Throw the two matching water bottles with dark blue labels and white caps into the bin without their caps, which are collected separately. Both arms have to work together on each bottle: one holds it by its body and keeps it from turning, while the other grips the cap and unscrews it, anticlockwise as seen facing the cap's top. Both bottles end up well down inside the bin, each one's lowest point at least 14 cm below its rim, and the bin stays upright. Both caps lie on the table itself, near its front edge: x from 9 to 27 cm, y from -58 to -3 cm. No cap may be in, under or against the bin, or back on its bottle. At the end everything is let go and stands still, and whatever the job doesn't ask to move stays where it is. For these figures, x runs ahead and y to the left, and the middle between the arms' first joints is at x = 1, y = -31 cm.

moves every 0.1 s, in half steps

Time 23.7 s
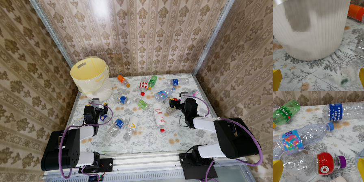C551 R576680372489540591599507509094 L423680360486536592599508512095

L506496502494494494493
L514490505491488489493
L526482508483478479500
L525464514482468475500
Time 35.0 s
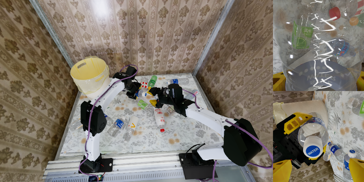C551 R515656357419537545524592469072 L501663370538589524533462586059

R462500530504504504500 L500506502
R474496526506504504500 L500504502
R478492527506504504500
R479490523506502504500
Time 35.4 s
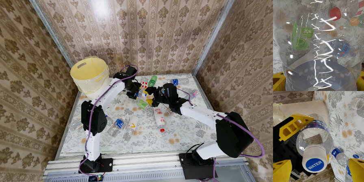C551 R510657361419536546524592469072 L501663370538589524533462586059

R483492517
R493492510
R498490508
R498492506502502502473
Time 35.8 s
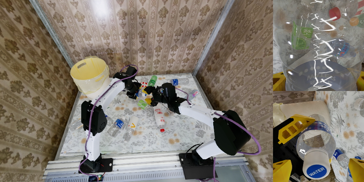C551 R509657362419535546523593470066 L502663370538589524533462586059

R498492506502502502473
R498492506502502502487
R498494504
hold
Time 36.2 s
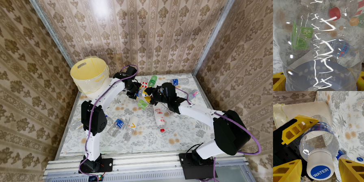C551 R508656362419534547522593471046 L502663370538589524533462586059

hold
R500502500500500500460
R500500500500500500460
R500500500500500500472
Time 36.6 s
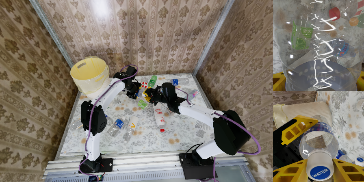C551 R508657362419534547522593470029 L501663370538589524533462586059

R500500500500500500472
R500500500500500500472
R500500500533486480490
R500500500567472460490
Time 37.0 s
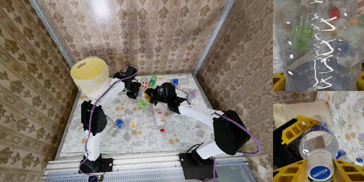C551 R508657363419534547526594476029 L501663370538589524533462586059

R500500500596460442490
R500500500610452433490
R500500500617450429490
R500498500621448427490
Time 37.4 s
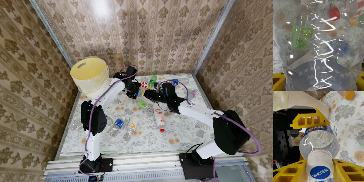C551 R509657364419536546551581528029 L501663370538589525533462586059

R500498500623448425490
R500498500625446426490
R500496498625446426490
R498496498623446425490
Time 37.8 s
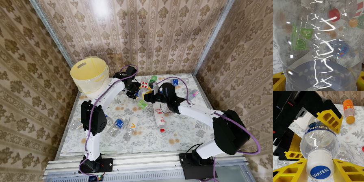C551 R509656365420537547558531575029 L501663371538589525533462586059

R498496498623446425490 L502502496
R498496498625446426490 L504500494
R498496496625446426490 L508500493
R498496496623444425490 L510500493
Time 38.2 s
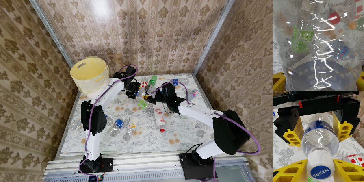C551 R509655365421538548536466587029 L500663371537590525532462587059

R507492490590460445490 L510500493
R515490485558472466490 L510500493
R515490483531484482490 L510500493
R521488479517490489490 L510500495
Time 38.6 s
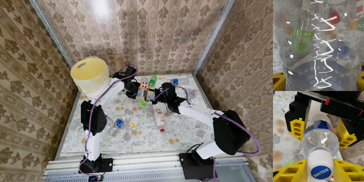C551 R509654365422539549517438577029 L500663371537590525533462587059

R524486475510492495490 L508500495
R528486474506494496490 L506500494
R526484472506494498490
R526484474504494500490
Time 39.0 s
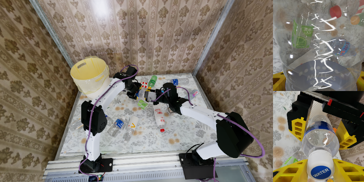C551 R511653364422540549515436576029 L502663369539589523534463586059

R526484474504494500490 L492502503
R521484477504494500490 L490502507
R519486479504494502490 L486502507502496504490
R517486481504494502490 L485502509502496504490
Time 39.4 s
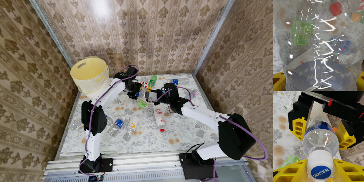C551 R512653363423540549515436575029 L503663369540589522534463586059

R515486483504494502490 L486502507502496504490
R515488483504494502490 L488502507502496504490
R515486483504494502490 L488502507
R511488485504494502490 L490502507
R505492488 L492502505
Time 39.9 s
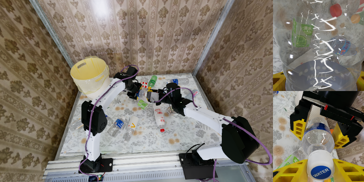C551 R513649361421537549514434574029 L503663369539589523534462586059

R500506492 L494502504
R502518498 L496500502
R502518500
R502512502
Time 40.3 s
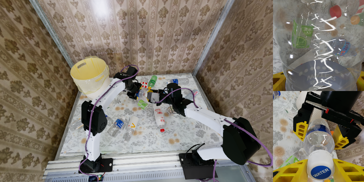C551 R514649360420537547513434574029 L502663369539589524534462586059

R500512502
R500510502
R500510502
R500508504
R500508504
R500508504
R513510491492504496490 L488480507504500498490
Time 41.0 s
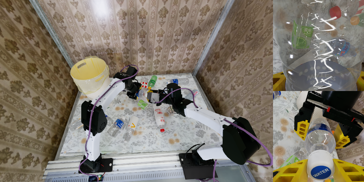C551 R514650360420537547513434574029 L502663370538589524534462586059

R526508476488508493490 L475458516510500497490
R526520466481514487490 L462434524516500495490
R522524461477518485490 L460410528525500491490
R516524463475522482490 L464392528529502490490
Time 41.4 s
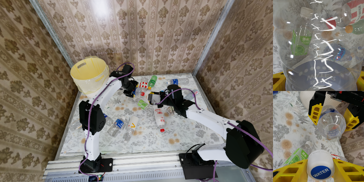C551 R517654357425545548513438578029 L495661374537589528531460586059

R511534459471522482490 L466376526533502488490
R511538459469524480490 L468362524537504488490
R512532461471526480490 L469362520537504488490
R514528461473526480490 L467364518535502488490
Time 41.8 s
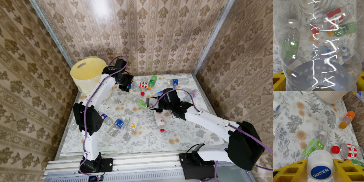C551 R517663351434560546513449585029 L488649380539583539528449581059

R514522463475526480490 L465368518535502488490
R512514467477526483490 L465374516535500490490
R510510469477526483490 L465374514535500490490
R508508470477526483490 L463370514537500488490
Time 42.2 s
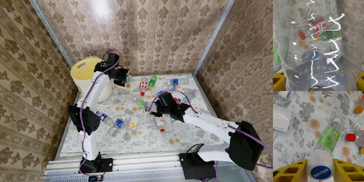C551 R518669345445572542515459590029 L481638385539578550524439576059

R506510470477526483490 L463368516539500488490
R506520468475526480490 L457370517539500488490
R506530466473526478490 L457370521539500490490
R508530466473526478490 L457372521541500490490
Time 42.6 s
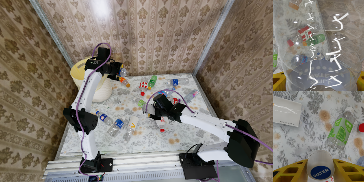C551 R518674340455581537520468593029 L472626390538569561519429568059

R508528466475526478490 L452390525537500490490
R508524464475528478490 L448416531531500492490
R508522462475526478490 L448418535531500492490
R508524460475526476490 L445432543530500494490
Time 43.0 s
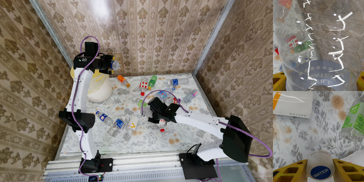C551 R518680334466589530525478594029 L460614394536560571513421560059

R511524459475526476490 L445458547524502493490
R511524457475526476490 L445472549520504495490
R513524453476526474490 L443472553522504495490
R513522453476526474490 L441472548524504495490
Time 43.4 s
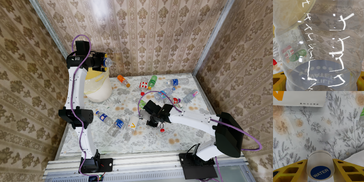C551 R518686328477595521532487594029 L448614400534557575509419558059

R513522451476524474490 L443478543522504497490
R515522451476524474490 L441482544522504499490
R515524447474524474490 L441492548520506499490
R513524447474522474490 L443496549520506501490
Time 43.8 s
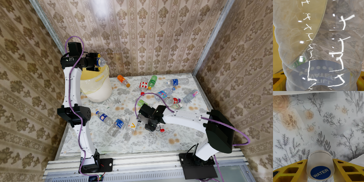C551 R518692322488599511540494591029 L435617405532556577506418557059

R513536447475520476490 L445504543518504503490
R511546447475520476490 L448508539516504505490
R511552447475518478490 L452510539516506505490
R513552457481514483490 L455532541511504509490
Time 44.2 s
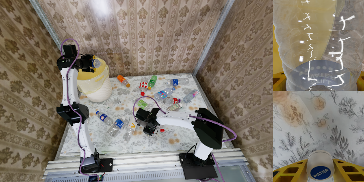C551 R519700317497600502547500588029 L424623409529557577505419558059

R512544467487510487490 L461540540509504511490
R512538475493508492490 L472534534509504513490
R509534479493504492490 L478512531513504513490
R509528481494502494490 L484506529513504513490
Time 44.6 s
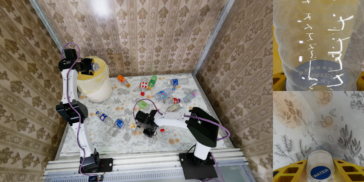C551 R519706315499600500550501587029 L420632411527560575508421560059

R509520481494502494490 L486514527511502513490
R511516481494502494490 L488520525509502513490
R511514481495502492490 L491516523507500512490
R511514481495502492490 L493492522513500513490
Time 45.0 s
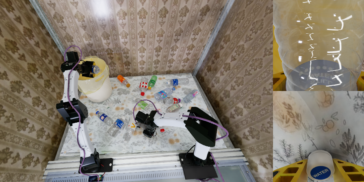C551 R519707315498600500550501587029 L418639412525564573510424564059

R513514479495502492490 L495482522515502511490
R515514479495502490490 L499482520513502509490
R517514477495502490490 L501476518516502507490
R517508477493502490526 L503474518516502507528
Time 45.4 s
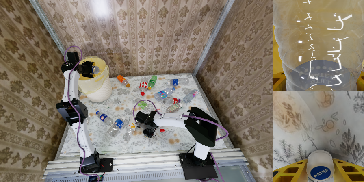C551 R519707315498600500550501587030 L417641412523564573511424564061

R517502477493502490526 L503474516516504507528
R517498477495502490522 L503464514516504507524
R515498479495502490500 L505464514516504507500
R515498479495502490500 L505466512514502505500
